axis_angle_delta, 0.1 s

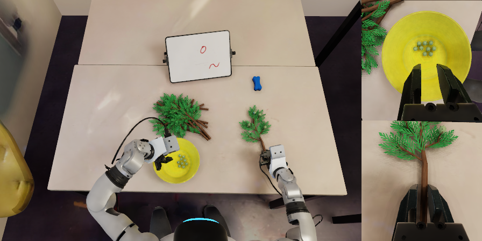R 362 -268 15, 79 20 -58, 24 -97 0, 14. L 305 101 125, 16 -49 -86, -94 -34 2, 22. Camera 59 41 1008, 40 3 -92, 3 -100 -1

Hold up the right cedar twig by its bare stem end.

right position: -0.1 -0.2 -0.1; rotation: -0.04 0.55 -0.84 0.4; gripper: 0.5
left position: 0.0 0.0 0.0; gripper: 2.2
